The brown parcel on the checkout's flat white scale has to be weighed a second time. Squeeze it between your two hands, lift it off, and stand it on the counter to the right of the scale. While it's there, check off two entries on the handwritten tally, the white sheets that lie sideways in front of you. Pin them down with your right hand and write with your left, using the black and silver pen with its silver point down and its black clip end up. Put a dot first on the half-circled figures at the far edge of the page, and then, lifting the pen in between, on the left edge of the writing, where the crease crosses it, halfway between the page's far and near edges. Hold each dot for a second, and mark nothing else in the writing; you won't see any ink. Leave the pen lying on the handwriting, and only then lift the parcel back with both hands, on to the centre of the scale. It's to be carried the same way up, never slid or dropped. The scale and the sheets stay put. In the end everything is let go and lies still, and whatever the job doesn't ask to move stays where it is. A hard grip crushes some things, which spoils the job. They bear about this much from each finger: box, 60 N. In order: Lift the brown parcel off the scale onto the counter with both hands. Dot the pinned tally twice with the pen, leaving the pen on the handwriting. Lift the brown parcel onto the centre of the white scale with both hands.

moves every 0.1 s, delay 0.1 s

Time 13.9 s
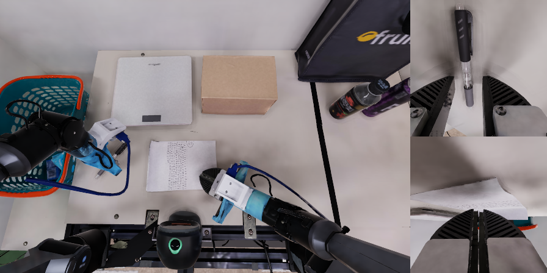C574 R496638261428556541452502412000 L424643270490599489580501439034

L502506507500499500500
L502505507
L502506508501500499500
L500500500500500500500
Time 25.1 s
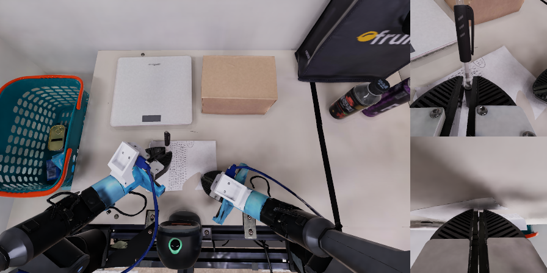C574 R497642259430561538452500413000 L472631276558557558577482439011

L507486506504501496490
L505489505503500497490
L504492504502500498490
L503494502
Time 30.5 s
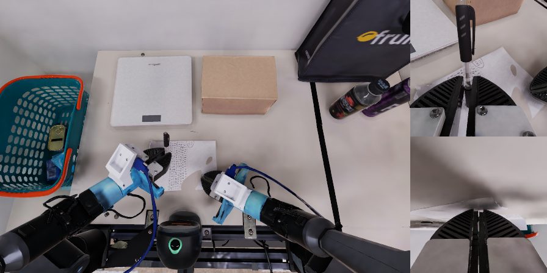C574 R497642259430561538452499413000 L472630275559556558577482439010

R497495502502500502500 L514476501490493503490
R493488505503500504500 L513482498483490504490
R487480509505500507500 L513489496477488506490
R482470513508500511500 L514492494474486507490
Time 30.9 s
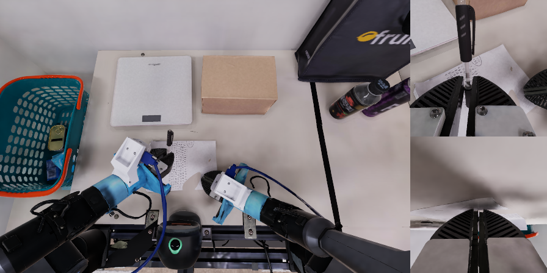C574 R497642259430561538452500413000 L473627274548570553583482448010

R486467518510501510500 L514497494472485508490
R491464522513502509500 L513501492472485509490
R509464529516506502500 L513503492471485509490
R527468536518510495500 L514504492471485509490
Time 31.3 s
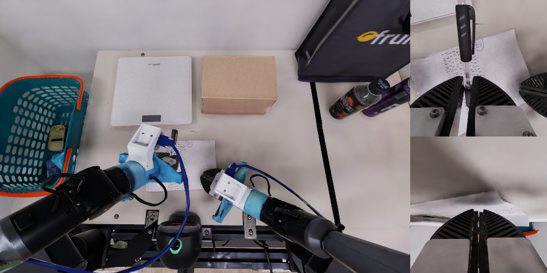C574 R497640262430559542451503413000 L475630271528590533593482469010

R545473540517515489500 L514505493471485508490
R556477542514517486500 L513506494472485508490
R562480542510520486500 L511507494475487507490
R564480542507521486500 L510507495478489507490
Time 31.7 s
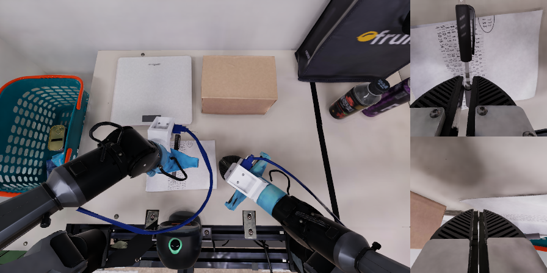C574 R514636272449564558440523423000 L477635268511599503599490490010

R563477545503521489500 L508508495485493505490
R562474547501522491500 L506510496490496503490
R562474549498522495500 L505507498495497501490
R563475549496521497500 L506503500498498500490
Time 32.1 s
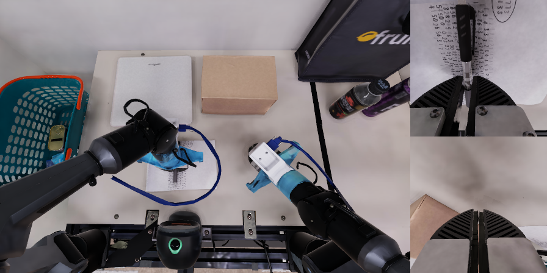C574 R537636282476574562428529437000 L476641265501599485600499499010

R556478549495517500500 L506499502
R539480542498510503500 L507496503501499498490
R538481547498508505500 L507497502
R534482562499503508500 L507497502
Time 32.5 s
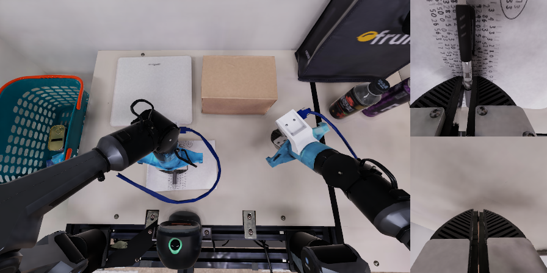C574 R553634293486582555417521448000 L475643264499598482600501499010

R533482576499500511500 L507496503501499497490
R521482579504492512500 L508495504502499497490
R511483574507489512500 L508495504502499497490
R502485564510486510500 L508495504502499497490
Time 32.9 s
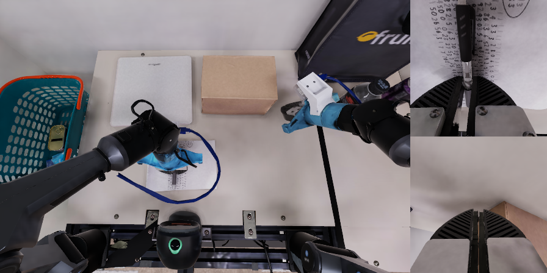C574 R560633314471583548417504444000 L475643264499598482600501499011

R497486558511486510500 L508495504502499497490
R497486545511489507500 L507495504502499497490
R499485536510493504500 L507496504502499497490
R503485525509498501500 L506496504
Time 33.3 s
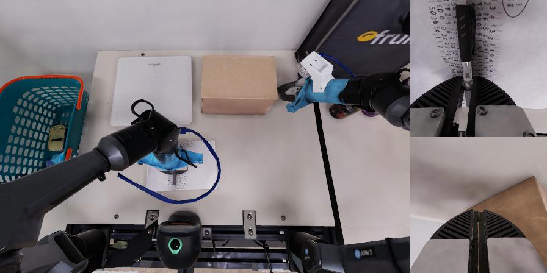C574 R557633328452575546427495431000 L475643264499598481600501500011

R507485518508501499500 L505497504
R509486515507502497500 L503497503
R511487514506503497500 L502497503
R511487514506503497500 L501498502
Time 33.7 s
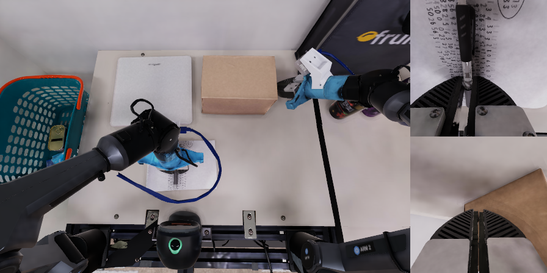C574 R555633330448573545430495429000 L476643264500598482600500500011

R511487513506503497500
R510489511505503497500
R508492508504503497500
R505493506503502498500
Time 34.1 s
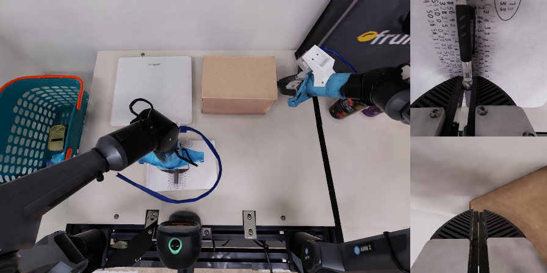C574 R557631332450572548429498430000 L477642265501598483600499500011

R502495503
R501498501
hold
hold
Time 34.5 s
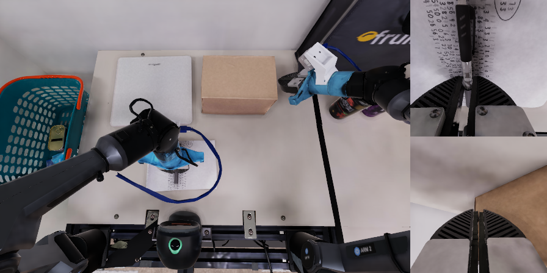C574 R558630333452572550428500431000 L477642265501598483600499500011

hold
L500500500500500501519
L500500500500500501519
L500500500500500500514
hold
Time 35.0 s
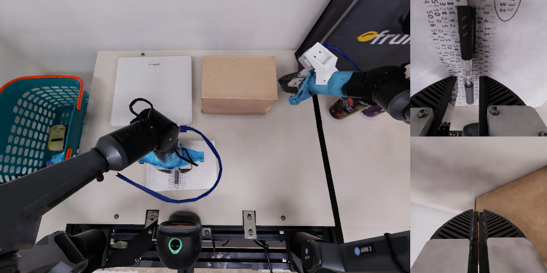C574 R558630333452572550428500431000 L477642265501599483600499501027

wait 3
L502496502501500499500
L505491505502500498500
L507483508505500495500
L508477510506500493500
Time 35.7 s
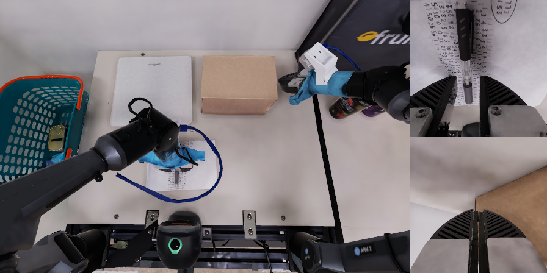C574 R558630333452572550428500431000 L478641266502599484600498501027

L506478522509502489500
L504481532510504486500
L502484550515508483490
L502486563519511481490
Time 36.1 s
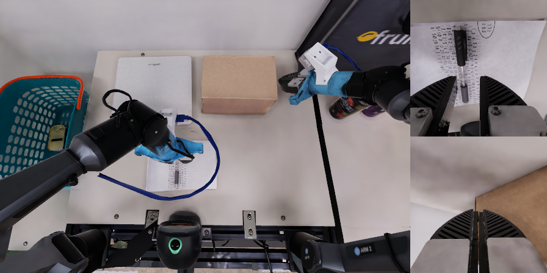C574 R558630333452572550428500431000 L479634273514599493599486498026

L501486571524515483487
L501485575527517485492
L503486575529518489492
L504489574530518493495
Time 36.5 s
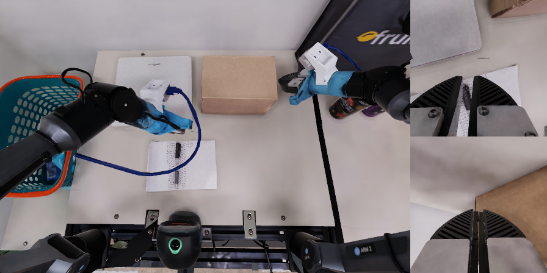C574 R558630333452572550428500431000 L478630295533593514593471477011

L507494567528517497500
L510497561527517500500
L513499555524516502494
L515500551523515503494
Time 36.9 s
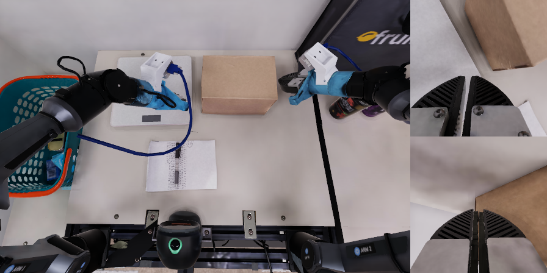C574 R558630333452572550428500431000 L481628317542584534584478451003

L516501546521513504500
L516502541520511505500
L513503531515508504500
L511503522511506503500
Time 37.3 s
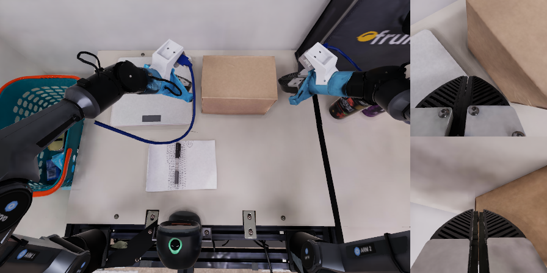C574 R558630333452572550428500431000 L485628331545577546576494435000

L508502513506504502500
L505502507503502501500
L504502503
L503502502
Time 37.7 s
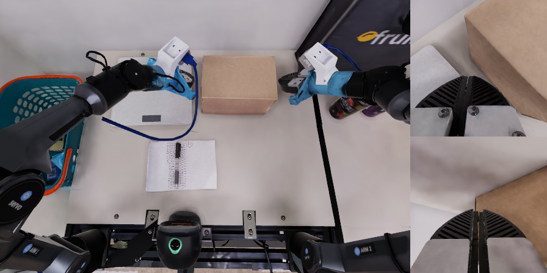C574 R558630333452572550428500431000 L487628335545574549573501432000

L503502502
L502502502
L502502501
hold
hold
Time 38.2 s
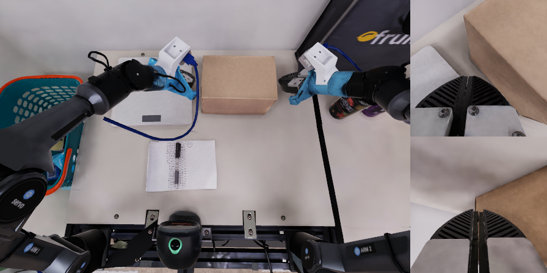C574 R558630333452572550428500431000 L488629335545574549573501432000

hold
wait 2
R493500499500501500500 L505500501
R486500497500502500500 L511501501500502500500
R478500495 L516500498
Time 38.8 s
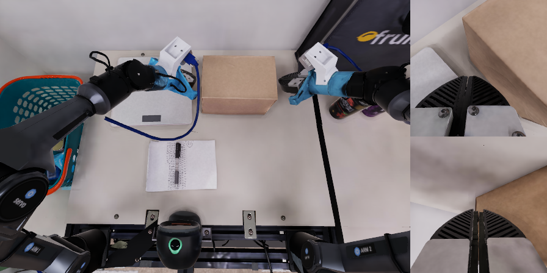C574 R558630333453572551427501431000 L489629336546574549573501431000

R470500493 L518500494
R466499490 L519499489
R465498488 L520498488
R463493489 L522489489
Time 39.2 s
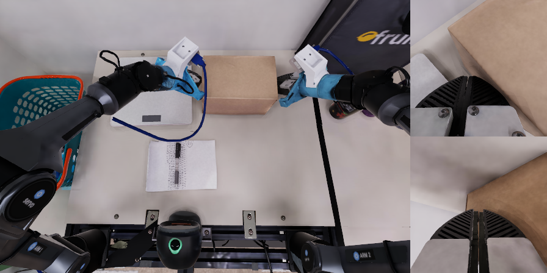C574 R553629332457572554425504434000 L493629335546574550572502431000

R459487489498496504500 L524481490
R460472489497494505500 L524465491
R463458489497492506500 L524450491499503497500
R464447490498491506500 L526440490500503496500
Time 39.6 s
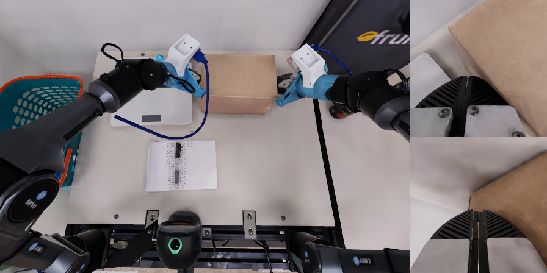C574 R553627332462573556421506439000 L492626336542576549573503432000

R464443489498491506500 L526434489501503496500
R464459488497491506500 L525447488502502495500
R464476487496491506500 L525463487502502495500
R464489487496491506500 L526477486501503495500
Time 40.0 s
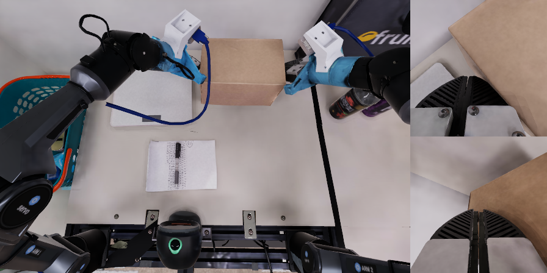C574 R553613333462572557421507439000 L492613337541577549573504432000

R465493488497491506500 L527482486501503495500
R466492489497492505500 L527481487502503494500
R466492490498492505500 L528481488502503494500
R466492490498492506500 L528481488502503494500
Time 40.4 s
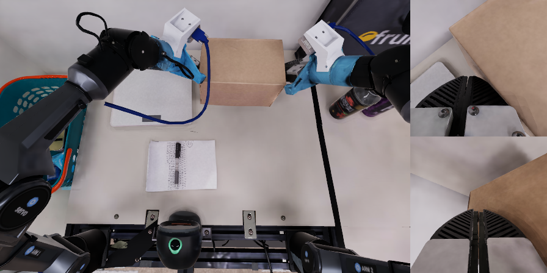C574 R552613332461573556422506438000 L492613337540578548573504432000

R466491490498492506500 L527480488502503494500
R456491490498492506500 L519482487502503494500
R445491490498492506500 L510483487502503494500
R427491491498492506500 L491485487502503495500
R415491491498493506500 L477485490503502494500
R407490491497493506500 L470484492503502494500
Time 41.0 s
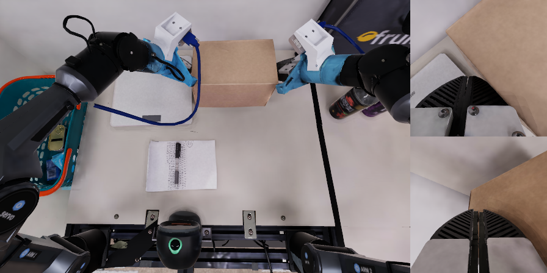C574 R545613333460573556422506437000 L484615335540579547573504431000

R405490491497493506500 L467482493504502494500
R406488493498493505500 L468481494504502494500
R407488495498494505500 L469481495504503494500
R407487496499495505500 L470482495503503494500
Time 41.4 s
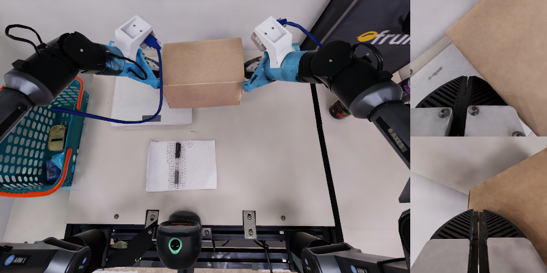C574 R524612334459573555423505436000 L464615335539578548574505433000

R407486497499495505500 L470483494501504494500
R407483498500495505500 L472485491500505494500
R407479500501496505500 L474486490499506494500
R415480498501497505500 L483489489498507494500
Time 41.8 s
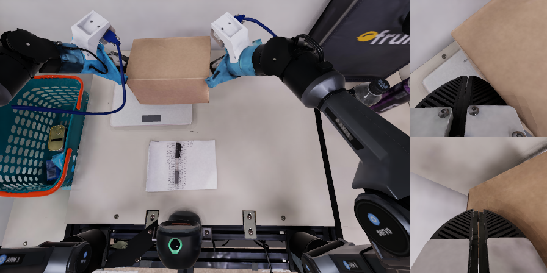C574 R503612336457574552425503434000 L442614339537576553576508436000

R422481497502497505500 L491492489498508494500
R436489495502497505500 L505500489497508494500
R446496494503497506500 L516510488496508493500
R457502493504497506500 L527517487496508493500
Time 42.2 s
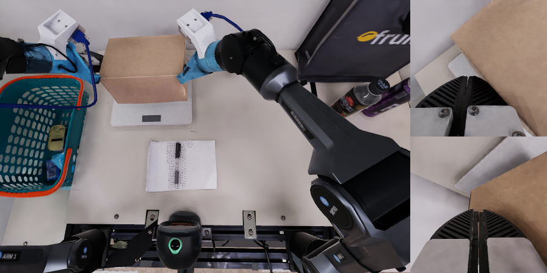C574 R488614338458576550425502434000 L427614339536575555576510436000

R464504495505497506500 L533522486496508492500
R467502495506498507500 L535520487496507492500
R467498495506497507500 L536517487496507492500
R468498494506497508500 L531513488496507493500
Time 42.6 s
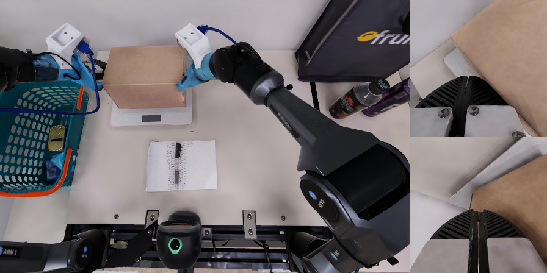C574 R487622337460578549425502434000 L426620339537575554575510435000

R471501493506497507500 L527516488495507493500
R480501497505497506500 L514513492494507493500
R489499501504497506500 L501509497494506493500
R500498501503497504500 L490505499495506494500
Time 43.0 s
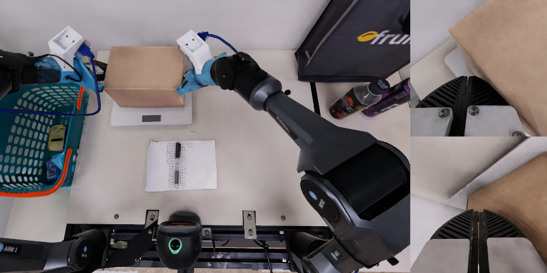C574 R486625337456574550425501434000 L425623340539574554575508434000

R511498502503498503500 L478502500496505495500
R519492495502500501514 L473495493497503497514
R525486490500501500507 L470488485497501497507
R528475479500502499528 L471479471497501498529
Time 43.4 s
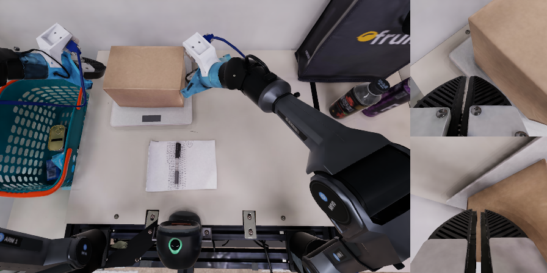C574 R489624335453573550427499432006 L419623341544574551573503432005

R529467469500501499524 L471470462497502498524
R526465462500500499540 L474462457498503499540
R523466461500499499535 L477462454498503500536
R519471466500499499540 L483468458498503500540
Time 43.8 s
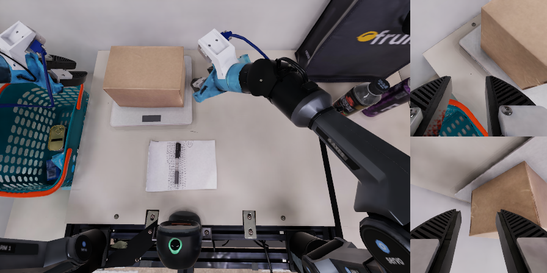C574 R498613326453572551426498433052 L408613332545574551574501433049

R516477470501499499527 L488473462498503500530
R512485479501499499522 L494482470498503500525
R509491484500499499512 L497488475497503500514
R506497492500499498506 L500494482497503499506
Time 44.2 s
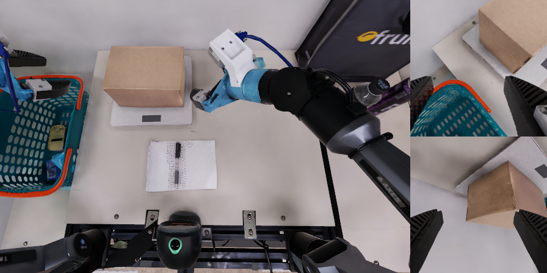C574 R502604317452571551426499433093 L402604323544573552574504433092

R504500496 L502498486497503499500
R503502498 L503500489497503498500
R502502499 L503500490497503498500
R502502499 L502499492497503498500
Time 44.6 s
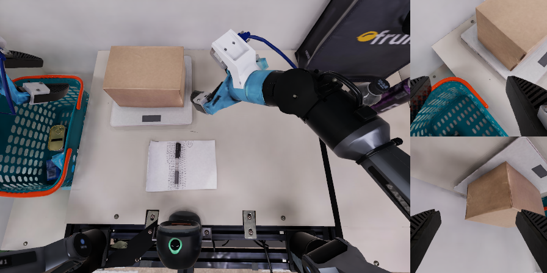C574 R502603315451571551426499432095 L402603321544574551573504432095

R502502499 L501499495498502499500
R501502499 L500499497
L501499498
hold
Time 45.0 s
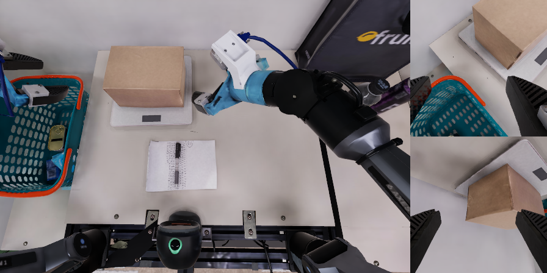C574 R503603315452572551427500432095 L403603320544574550573503432095

hold
hold
hold
hold
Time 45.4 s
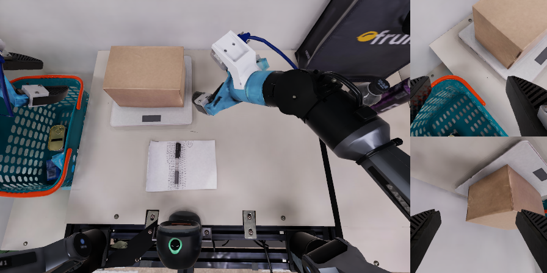C574 R503603315453572551427500432095 L403603320544574550573503432095

hold
hold
hold
hold
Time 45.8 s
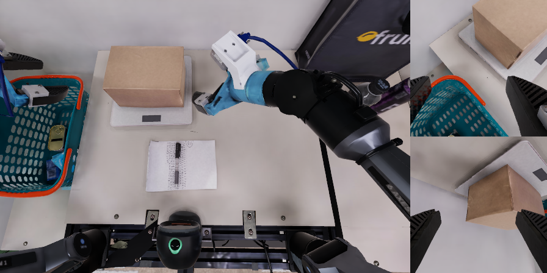C574 R503603315453572551427500432095 L403603320544574550573503432095

hold
hold
hold
hold
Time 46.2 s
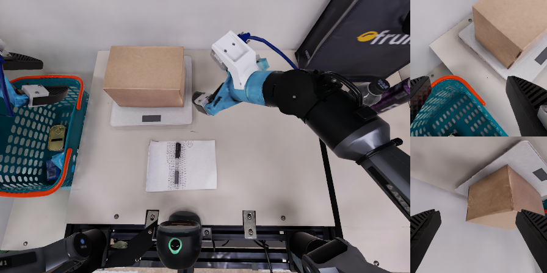C574 R503603315453572551427500432095 L403603320544574550573503432095

done
